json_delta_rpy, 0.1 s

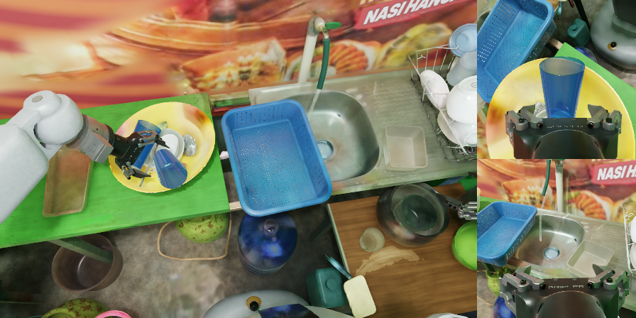R 297 -466 338, 74 30 -60, 37 -93 0, 102. L 492 218 263, 4 -50 -86, -62 66 -42, 89. Camera 103 66 1034, 43 -7 -90, -15 -99 0

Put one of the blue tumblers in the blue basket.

{"left": {"position": {"x": 0.3, "y": -4.2, "z": -7.4}}}
